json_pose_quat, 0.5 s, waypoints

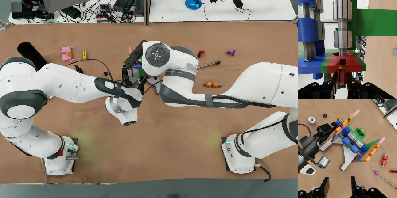R 282 -6 412, 40 6 -91, 73 -62 28, 44. L 419 138 236, 99 10 -12, -12 -1 -99, 17. Camera -177 3 1172, 39 0 -92, -1 -100 0
{"right": {"position": [0.282, -0.006, 0.412], "rotation": [0.062, 0.878, 0.431, 0.200], "gripper": 0.044}, "left": {"position": [0.419, 0.138, 0.236], "rotation": [0.491, -0.555, 0.502, -0.446], "gripper": 0.017}}

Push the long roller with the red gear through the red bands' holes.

{"left": {"position": [0.420, 0.131, 0.236], "rotation": [0.491, -0.556, 0.501, -0.446], "gripper": 0.000}}
